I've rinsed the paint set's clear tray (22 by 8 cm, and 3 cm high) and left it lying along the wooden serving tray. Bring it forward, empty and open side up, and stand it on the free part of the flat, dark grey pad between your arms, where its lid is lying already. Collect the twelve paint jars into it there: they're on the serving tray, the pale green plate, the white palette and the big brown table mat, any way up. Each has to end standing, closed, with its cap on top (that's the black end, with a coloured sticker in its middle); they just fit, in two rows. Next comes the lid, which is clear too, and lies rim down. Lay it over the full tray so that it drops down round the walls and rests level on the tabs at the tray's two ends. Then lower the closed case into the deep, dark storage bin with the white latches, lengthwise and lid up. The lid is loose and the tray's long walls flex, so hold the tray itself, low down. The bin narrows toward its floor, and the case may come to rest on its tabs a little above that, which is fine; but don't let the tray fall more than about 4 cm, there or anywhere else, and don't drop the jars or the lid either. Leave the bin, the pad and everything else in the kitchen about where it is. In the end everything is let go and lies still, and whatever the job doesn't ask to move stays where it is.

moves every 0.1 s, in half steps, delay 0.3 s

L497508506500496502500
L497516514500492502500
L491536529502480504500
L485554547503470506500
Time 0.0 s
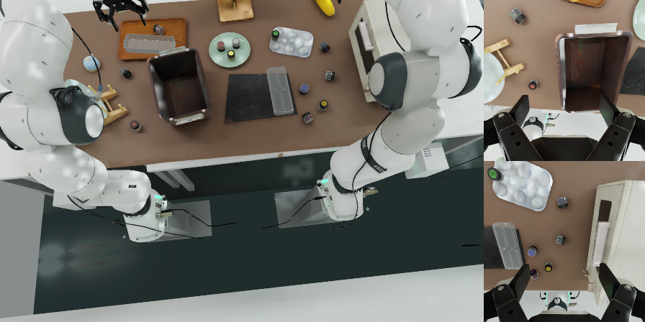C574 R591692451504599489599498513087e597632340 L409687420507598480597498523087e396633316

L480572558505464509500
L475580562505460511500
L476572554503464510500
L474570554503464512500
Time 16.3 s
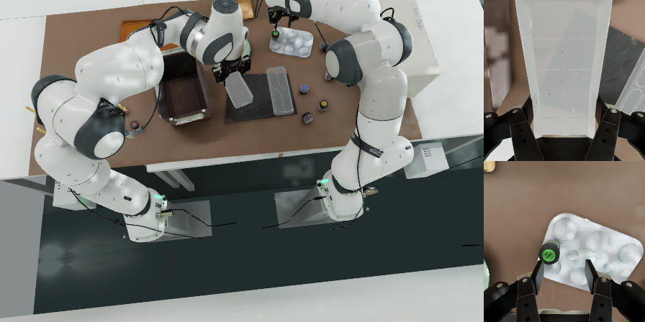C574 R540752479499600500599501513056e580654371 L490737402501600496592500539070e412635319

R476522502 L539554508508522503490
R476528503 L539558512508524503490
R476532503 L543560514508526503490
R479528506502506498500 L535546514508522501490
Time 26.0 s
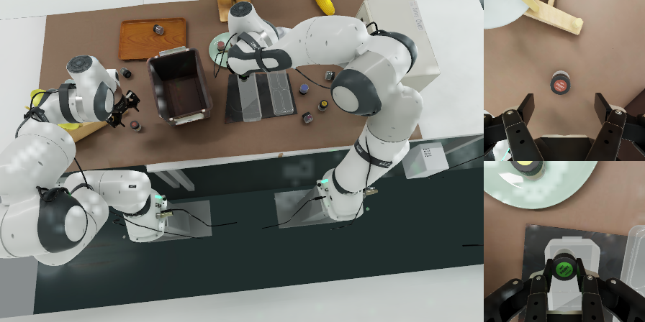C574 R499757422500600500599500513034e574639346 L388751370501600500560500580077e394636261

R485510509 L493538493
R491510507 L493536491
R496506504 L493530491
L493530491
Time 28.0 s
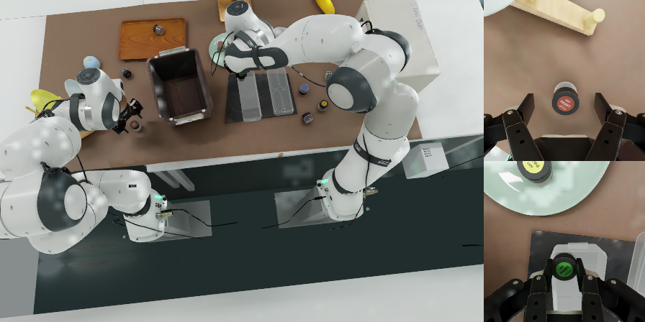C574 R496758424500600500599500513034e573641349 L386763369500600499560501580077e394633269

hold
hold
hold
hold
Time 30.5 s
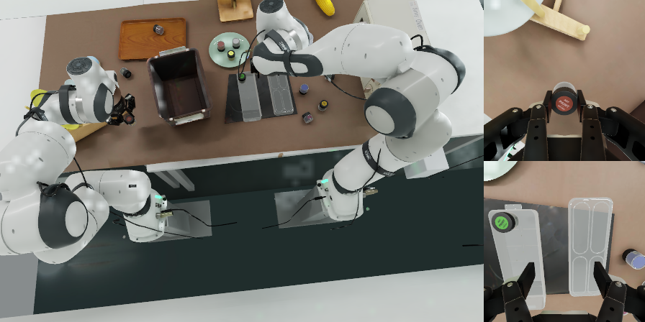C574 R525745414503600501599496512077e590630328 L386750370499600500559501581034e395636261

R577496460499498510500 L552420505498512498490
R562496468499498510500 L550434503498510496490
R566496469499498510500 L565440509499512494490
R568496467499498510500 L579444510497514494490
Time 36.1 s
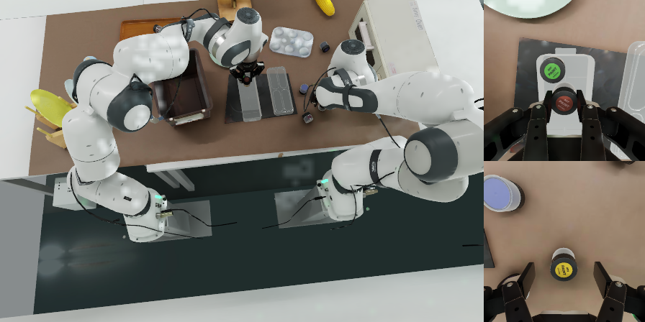C574 R582763392500600499599500513077e609631299 L502756418499600501599501515034e421648339

L521516514
L517516510496504502490
L515514508496504502490
L513514509496504502490
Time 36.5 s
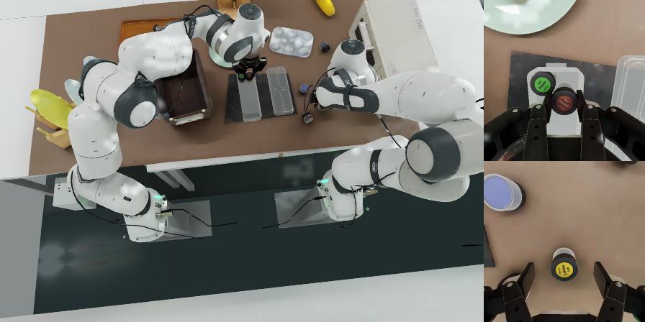C574 R582763392500600499599500514077e610631299 L505757423500600502599500516034e423652342

L512514505494504501490
L512514505494506501490
L512514503494506501490
L512514499494506501490
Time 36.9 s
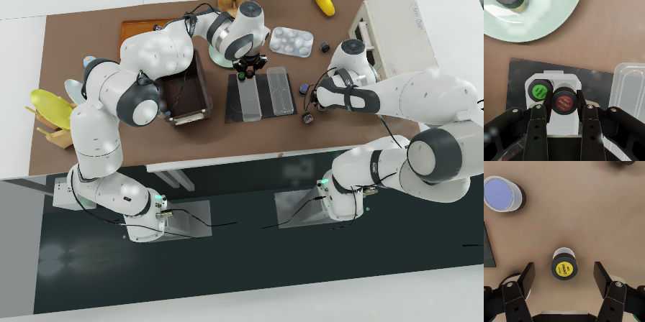C574 R582762392500600499599500513077e610631298 L505757425500600502599499516034e423653344

L512514497496506502490
L513514493496506502490
L513514493496508502490
L513514493496508502490
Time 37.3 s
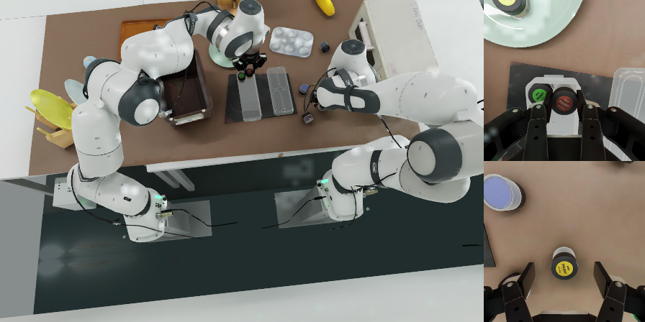C574 R582763391500600499599500513077e610631298 L505757427500600502599500517034e424654345

L513514493496506502490
L511514493496506502490
L509510495
L506504499
hold
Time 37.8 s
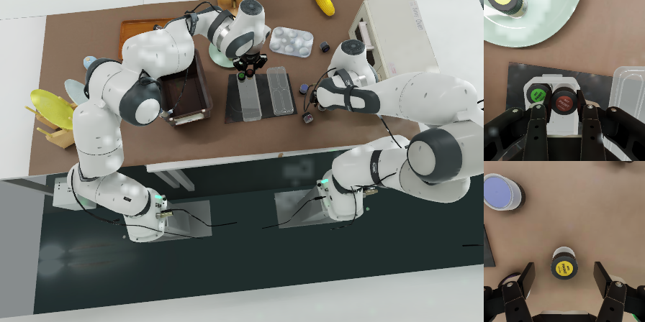C574 R582763391500600499599500513077e610631298 L505758427500600501599500515034e424655345

hold
hold
hold
L498500496
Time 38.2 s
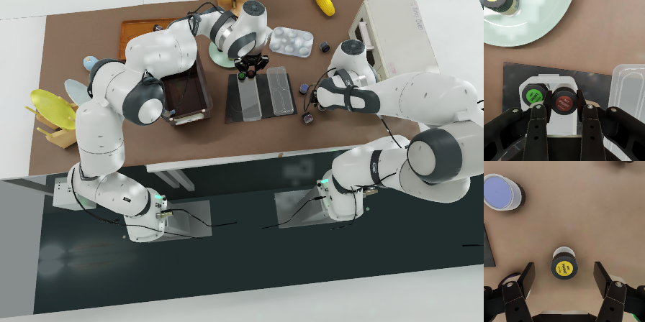C574 R582763391500600499599500513077e610631298 L507759426499600500599501513034e425656346

L498500496
L498500496
L498500496
L498500496
L498500496
L498500496
L498500496
L498500496
L498500496
L498500496
L498500496
R500500500500500500460 L498498496498498500514
R500498500500500500460 L500498498498498498512
R500500500500500500460 L498498498500498500512
R500500500500500500460 L498498500500500500506
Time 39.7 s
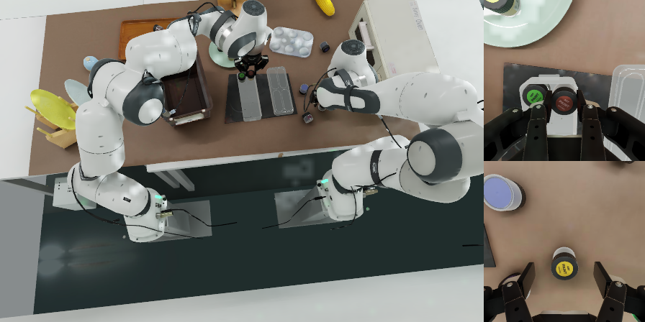C574 R582763391500600499599500513076e610631298 L506759426499600500599501513034e425656346

R500500500500500500460 L496488502
R500500500500500500466 L496480502
R500500500500500500466 L483456508500496500500
R500500500500500500466 L472436515500494500500
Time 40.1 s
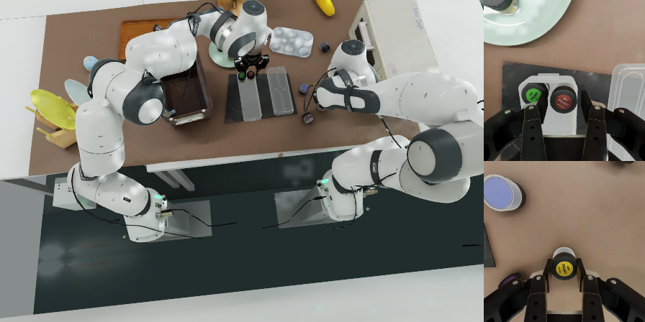C574 R582763391500600500599500513034e611631298 L507759426499600499599501514045e425656346

R500494500 L455424524500490500532
R500488500 L444422532500488500532
R500482500 L440426534500488500531
R496468502 L436438536500488500518
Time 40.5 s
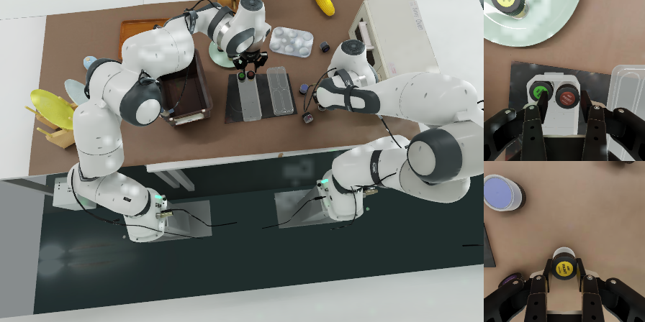C574 R582763391500600500599500513034e611631298 L505755427500600499599500515045e424655345

R490456501 L432446535500490500506
R486444501 L430452535498490500500
R484452502 L449468525498492500500
R467448507 L445470524498492500500
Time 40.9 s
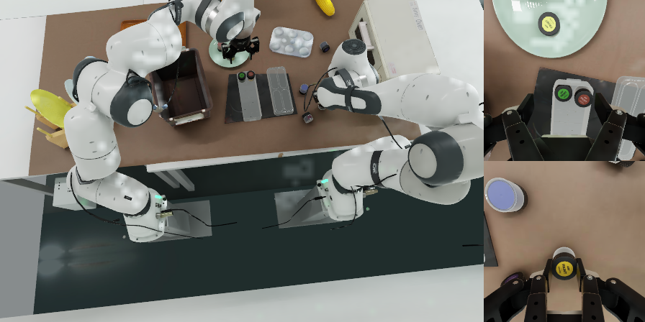C574 R582761392500600500599500513034e611631296 L495743432500600500597500523077e420650342

R453446509 L439470524500492500500
R438440512 L427468527500490500500
R445452508 L442474520500492500500
R432456511 L434476517500492500500
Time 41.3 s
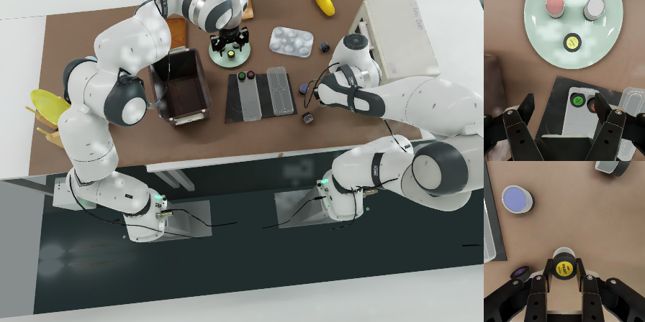C574 R581755393500600502599500513034e613633292 L485737436500600500596500528077e416648340

R420462514494500503490 L430478515500492500500
R404462518494500501490 L418478516498490500500
R418474516492500501490 L434482511498492500500
R414484519490502501490 L431484509500492500500
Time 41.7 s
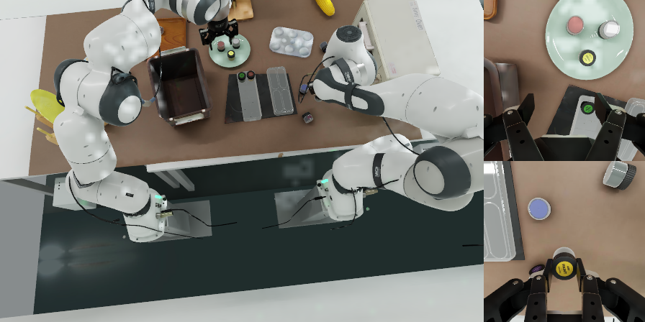C574 R575749394501600503599499513034e613633292 L476733440500600500594500533077e413646340

R407492525488502501490 L429488509500492502500
R394496529488502499490 L419488508500490502500
R409500527488502499490 L433490505500492500500
R403504528486502499490 L429492505500492500500
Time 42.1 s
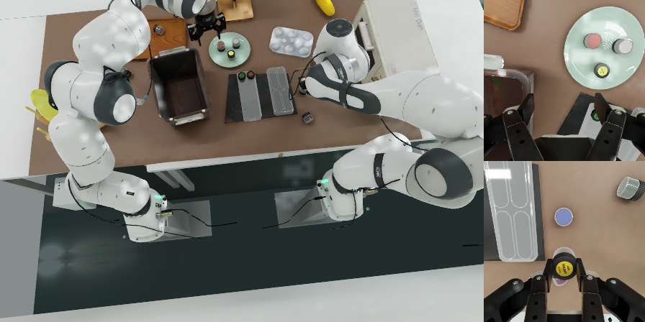C574 R564742396500600505599500514034e613632294 L464730444500600500592500539077e410644338

R399506528486502499490 L423494504500492500500
R388504531486500501490 L415494505500490500500
R403508524486500501490 L431496503500492500500
R399512524486500501490 L430498501500492500500
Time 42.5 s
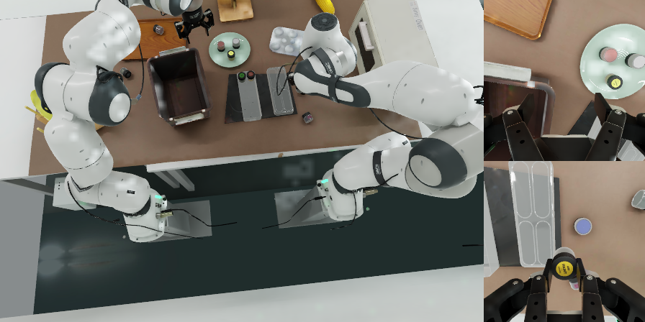C574 R554740400500600506599499514034e609630300 L453728445500600500590500544077e407642336

R395514525486502499490 L428502501500492500500
R385514526488502499490 L420504500500490500500
R401516522488502499490 L436504501502492500500
R397520522486500501490 L432506499502492500500
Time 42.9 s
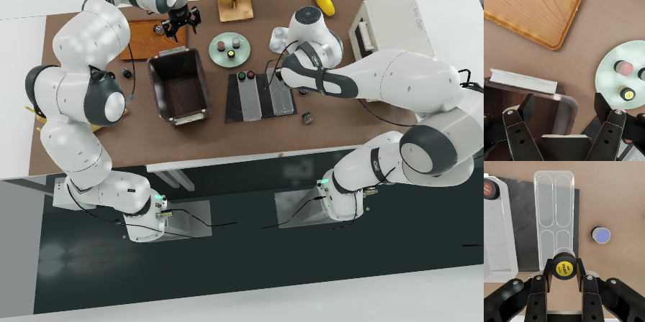C574 R542738403500600505599500514034e604629308 L441728446500600499587501549077e404641334

R395524523486500501490 L430510499504492498500
R385524526486502501490 L420512498504490498500
R401526520486502499490 L436510499504494498500
R401536520486502499490 L432512497504492498500
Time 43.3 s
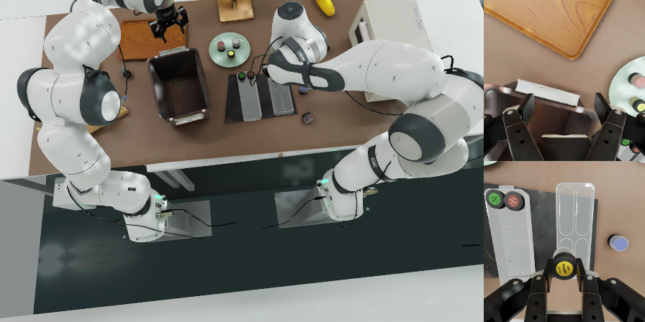C574 R531737407500600506599499514034e599628315 L429728446499600498584502554077e401640333

R401546522488500499490 L430516495504492500500
R395552523488500499490 L420520494504490500500
R412548519488500499490 L438518496502494500500
R422556520490500499490 L436520493502494498500
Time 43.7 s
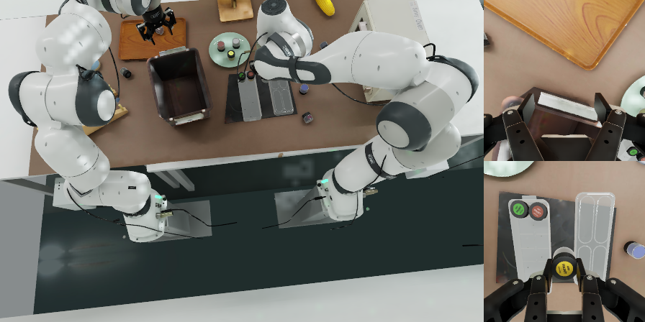C574 R520738409500600505599500514034e593629322 L418730446500600498581501558077e399638331

R432564519490500499490 L435522491504492498500
R434570519492500499490 L425528490504490500500
R444562516494500499490 L441522492504492500500
R452564513494500497490 L439526488504492500500
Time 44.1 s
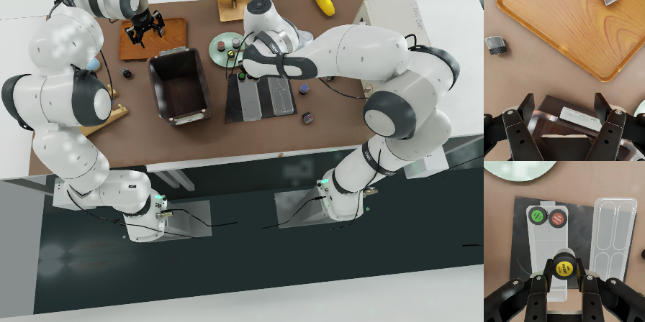C574 R511741411499600503599500514034e587631329 L407733445500600498578502562077e397638329

R463564510494500497490 L439528488504492500500
R467568509 L429534485504492500500
R469560509 L445528488504494498500
R469556507 L445532486504494498500
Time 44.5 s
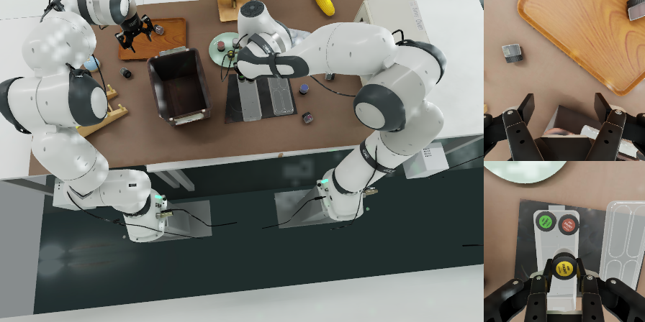C574 R506746413499600502599501514034e584632334 L397736443500600498575502567077e395637328

R469554507 L443536484504492500500
R469552507 L436544481504492500500
R469548507 L451534485504494500500
R467546507 L451542485504494500500
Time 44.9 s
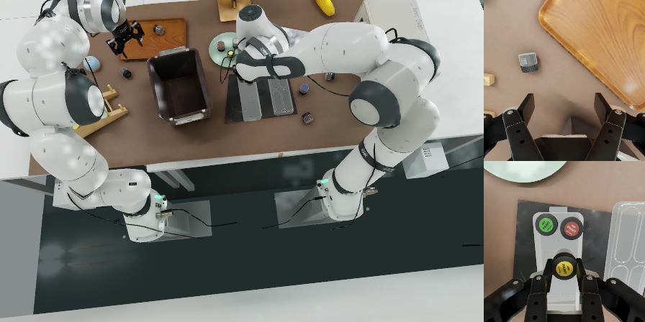C574 R505750413499600502599500514034e582633336 L386742440500600498571502571077e393637327

R463544508 L453548485504492500500
R461542510 L451554485504492500500
R461542510 L457562488504494500500
R461540510 L467562493502496500500
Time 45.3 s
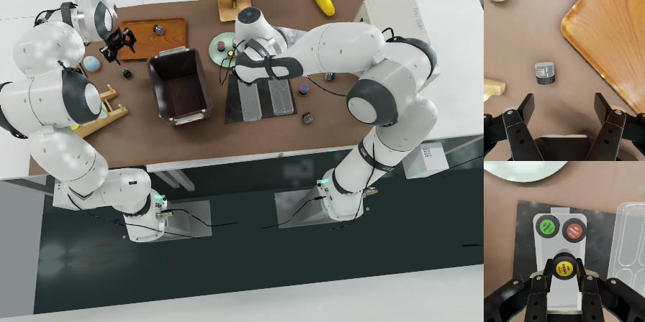C574 R504753414499600502599500514034e580634338 L376748437500600498567502575077e391637327

R463540510 L478558500502498500500
R465538508 L485552507502498500500
R467538507 L491546513
R469536505 L494540516
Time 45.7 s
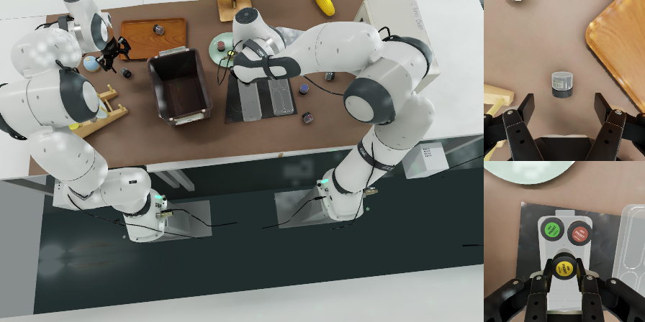C574 R502753414499600502599500514034e579635339 L370755432500600498563501578077e390637327

R471536505 L498536516
R473536505 L500532516
R473536505 L500530516
R474536503 L500530518
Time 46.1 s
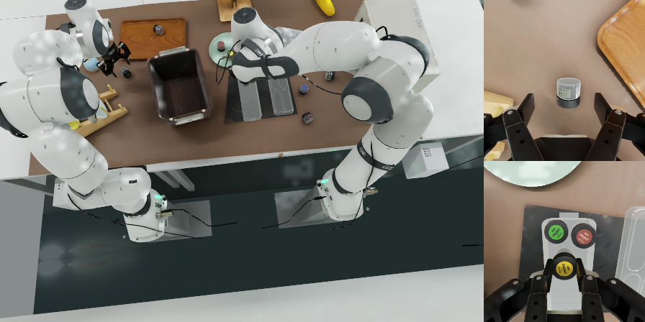C574 R501754415499600502599501514034e578635340 L368760431500600498562502579077e389638329

R476536503 L500530518
R476536503 L500526518
R476536503 L500520516
R480536502 L500516516
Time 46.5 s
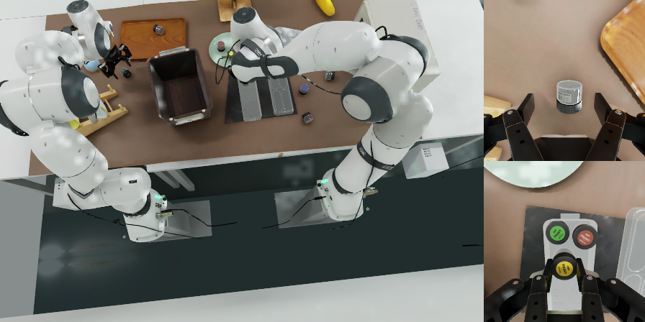C574 R501754415499600502599501514034e578635340 L368764431500600498561502579077e389638331

R486534501 L500512516
R494526499 L500512516
R500514498 L500512516
R504502498 L501512514
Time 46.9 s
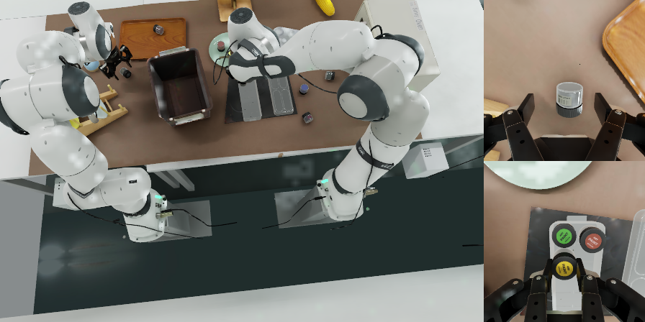C574 R498756416499600501599501514034e576637342 L368765431500600498561502579077e389639331

R506494497 L501508512
R507494495 L501504510
R507494495 L503500508
R507494495 L503496508
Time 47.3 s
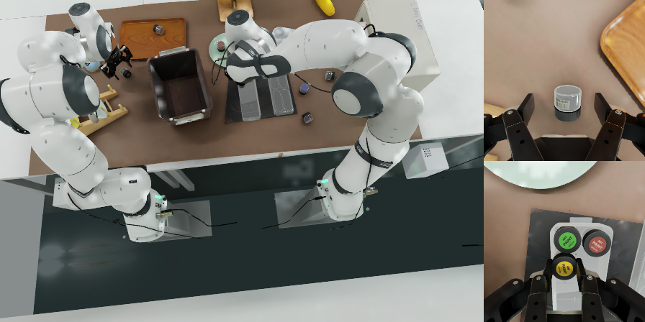C574 R497759416500600500599500514034e574638345 L367766432500600499562501579077e388639332

R507494495 L503496506
R506492497 L502496504
R506492497
R506492497
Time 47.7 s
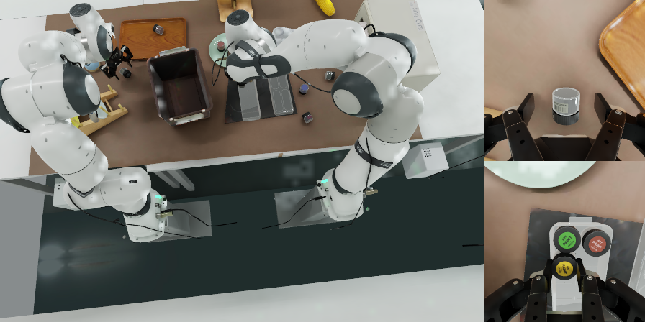C574 R497759416500600500599500514034e574638345 L367767433500600499562501578077e388640333

R504494496
R504496496 L500500496
R504500496
R504502496
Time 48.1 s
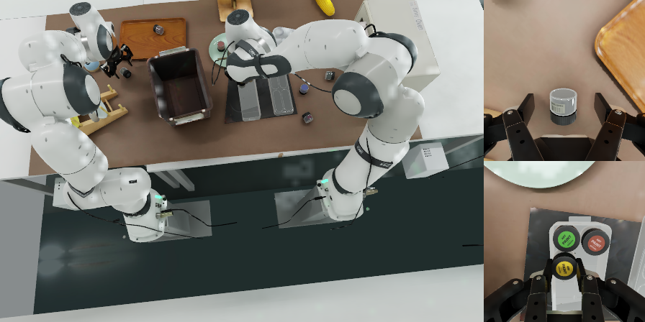C574 R497758416500600500599500514034e574638345 L368766434500600500562500578077e388640333

R504504496
hold
hold
hold
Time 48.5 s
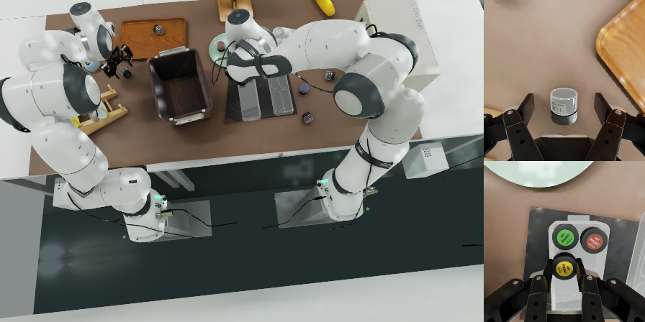C574 R498758415500600500599500514034e575638344 L368767433500600499562501578077e388640333

R498500504
R498500504
R498500504500500502514 L500500500500500500460
R498500504500500502512 L500500500500500500460
R498500502500500502512 L500500500500500500460
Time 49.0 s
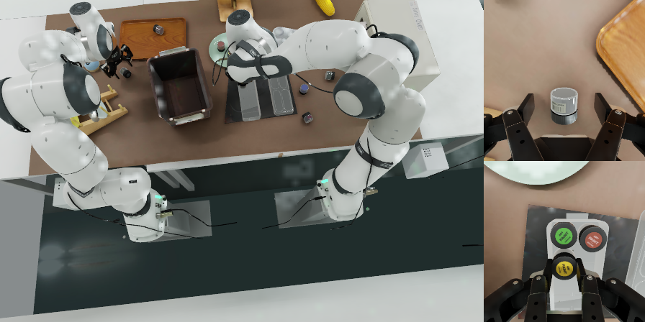C574 R498758415501600499599499514034e575638344 L368767433500600499562501578077e388640333

R498500502500500502506 L500500500500500500460
R500492502 L500500500500500500460
R500482500 L500500500500500500466
R502454496497500510500 L500500500500500500467
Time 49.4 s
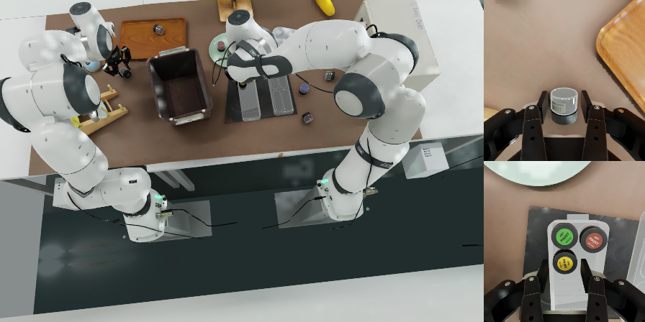C574 R498758415500600500599500514046e575638344 L368767433500600499562501578045e388640333

R503428490496498518500 L500500500500500500467
R508408481493496525511 L500494500500500500467
R515398473493494529511 L500488500
R520398466491494531510 L500484500
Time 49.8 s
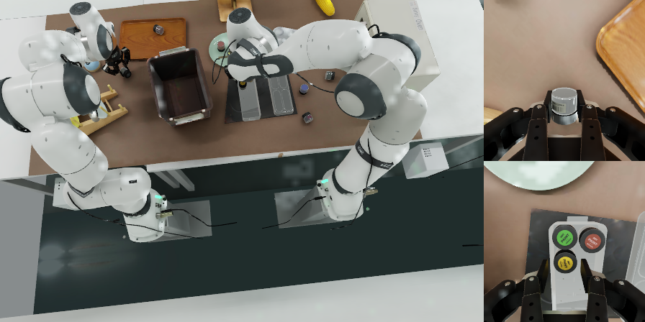C574 R497755416498600500599502513046e576637342 L368767433500600499562501578032e388640333

R525386456490494539500 L504460498502498498490
R527374449489492545500 L510436497502494496490
R532364441489492551500 L527404493503490492490
R535356435490492553500 L539378488503486488490
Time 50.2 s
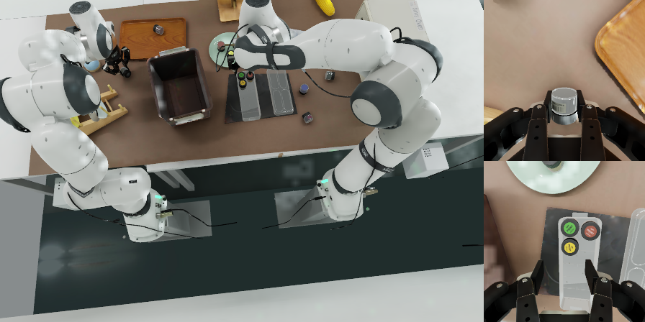C574 R498741415483598498598517513057e584632334 L368766434500600499562501578032e388640333

R530358429490492555500 L560364484503480486490
R522362422492492555500 L573362479504476484490
R505396428493492548500 L577380478502476484490
R491428435494492540500 L575400478501476486490
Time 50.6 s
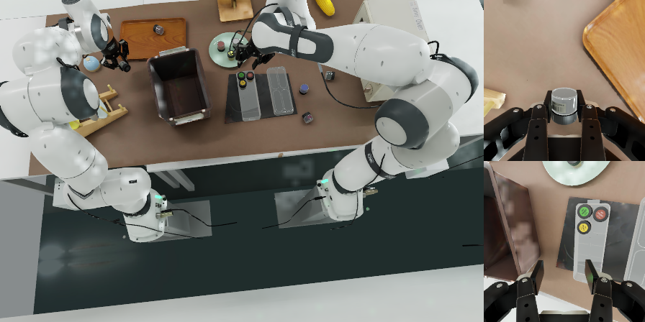C574 R501721409459591493590542513057e595629321 L372754434505600499559497581032e389637328

R476454441495492534500 L571418477501478486490
R474474457496492524500 L550448483501484492490
R469490469496492518500 L552452481501484492490
R464498476498494516500 L556450480499482490490
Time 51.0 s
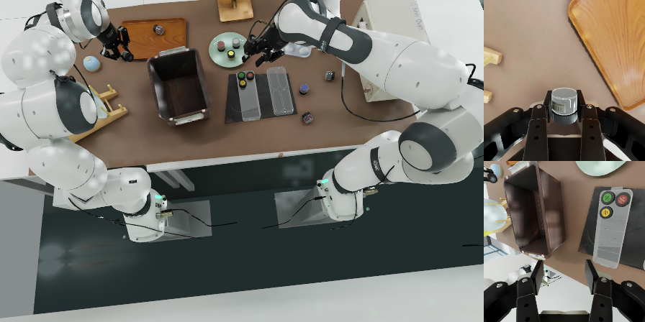C574 R504705401439579491578561512057e605629308 L383736433514599501550492586032e392633319

R458504478498494516500 L569440477499480488490
R465502484499494514500 L552450479499484492490
R471504489499494510500 L557448478499484492490
R474504495501496508500 L561450474499482490490
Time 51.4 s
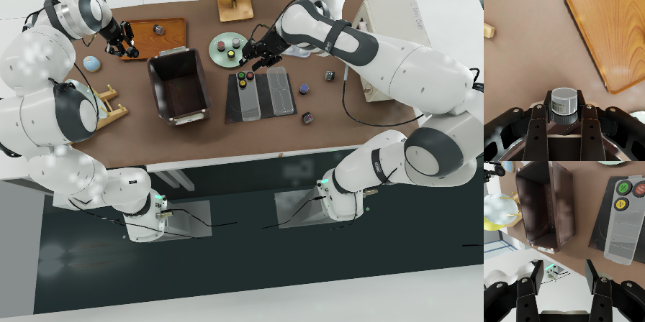C574 R501704396434574488573567512057e607629306 L391729431520598502544489589032e393632314

R472504499501496508500 L573446473499480488490
R474504499501496508500 L555458476499484492490
R476502500499496506500 L557460472499484492490
R478500502499496506500 L564460468499482492490
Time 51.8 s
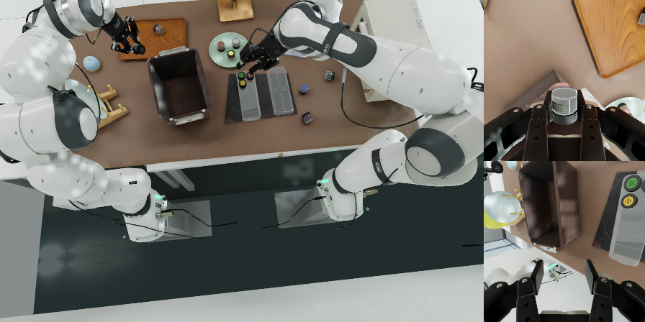C574 R499706394432573488572569512057e607629306 L400722429526597503538487592032e394631310

R478498502499496506500 L574458463497480488490
R478498502499496506500 L558470466499484492490
R478498502499496506500 L560474462499484492490
R481500504 L565476458497482490490
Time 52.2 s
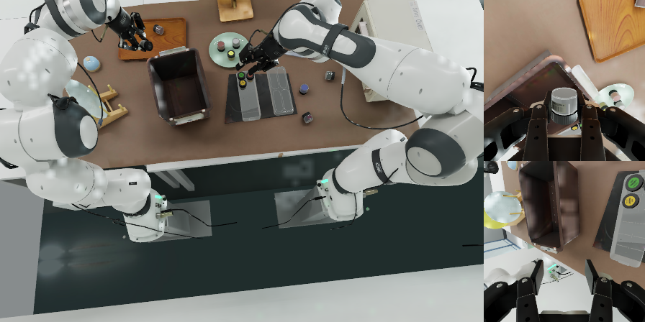C574 R498706394432572488571569512057e607629306 L410716428531595504531486594032e396630306

R487500507 L577476454497478488490
R491500507 L557482458497482492490
R493496507 L559486456497482492490
R495494506 L563486454497482492490
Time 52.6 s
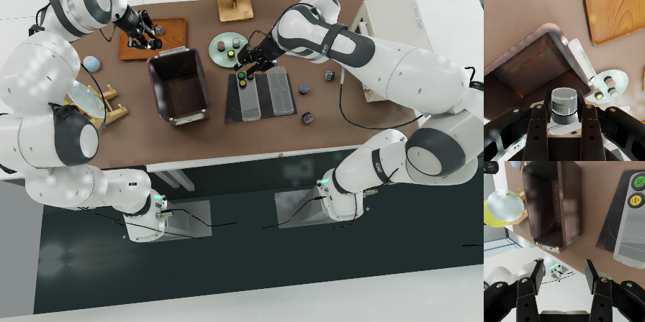C574 R496706393431571487570570513057e607629307 L421711425537593505525485596032e397630303

R498494504 L575488452497480490490
L556492460499482492490
L559496458499482492490
R502500496 L563500458499480490490
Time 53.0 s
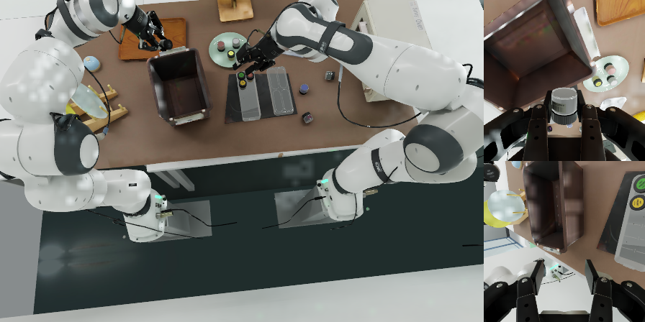C574 R495706394430571487569571513057e606629308 L431708421542591505518486597032e398630298

R502500496 L573502455499478488490
R502500496 L554504463501480492490
R502500496 L554508459499480492490
R502500496 L559510456499480492490
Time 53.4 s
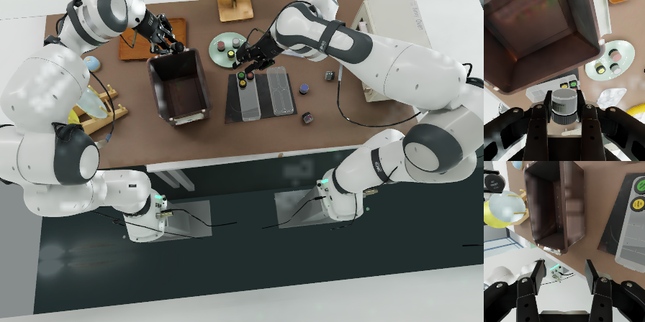C574 R495706395430571487569571513057e606629309 L442706416547588505512488598032e399630294

R502500496 L571512453497478488490
L552512461499482492490
L552516459499482492490
L555520457499480492490
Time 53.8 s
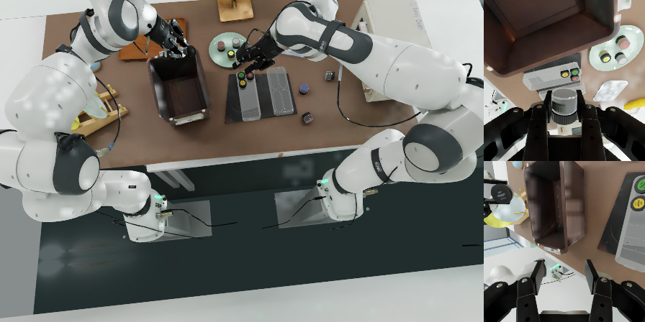C574 R495706394430571486569571513057e606629309 L453706412552585506506490599032e400630291

L565522452497478488490
L547520459499480492490
L547522457497480492490
L551524457497480492490
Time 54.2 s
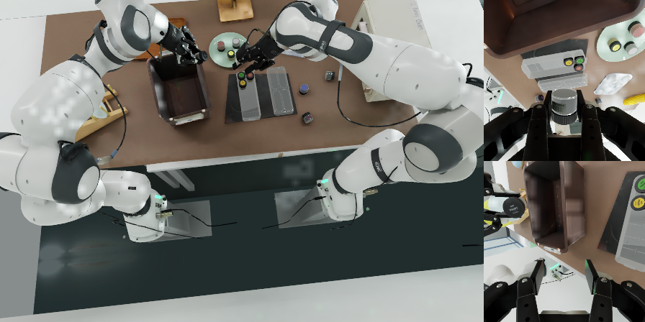C574 R495706394430571486569571513057e606629309 L464708407557582507500492600032e400630288

L563526454495478489490
L544522462499482492490
L546518465497482492490
L544512468497482492490
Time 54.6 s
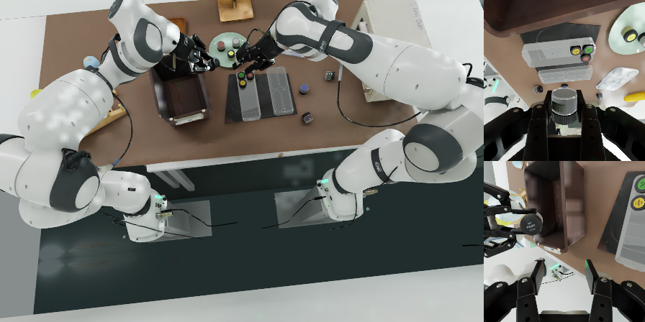C574 R495706394430570486569571513057e606629309 L473710403561579508495494600032e400630286

L545508471497482494490
L537508474498484496490
L530504481498486496490
L521500488500488498490
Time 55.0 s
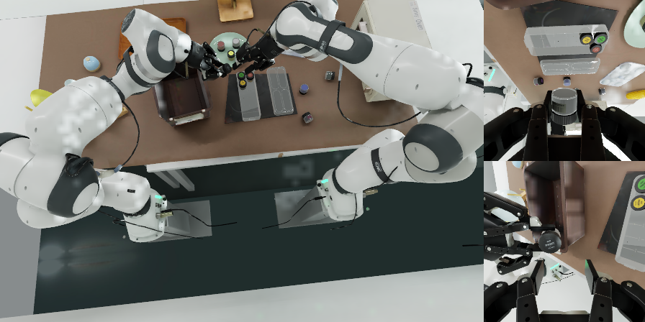C574 R495706394430570486569571513057e606629309 L483712398565576508490498599032e401630285

L517498492500488498490
L515498493500490498490
L515496495500490498490
L510496497500490498490
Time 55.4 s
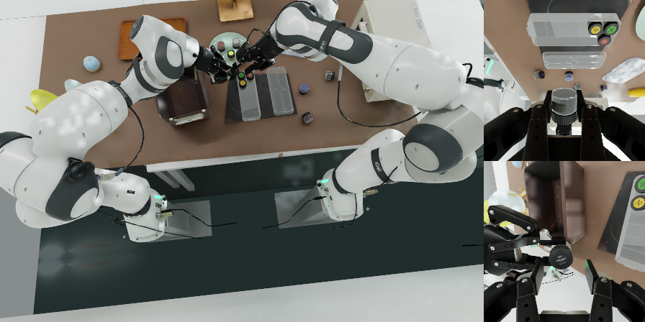C574 R495706394430570486569571513057e606629309 L490712395567574510486500599032e401630284

L510494501500490500490
L512490503500492500490
L512488503500492500490
L508492505500492500490
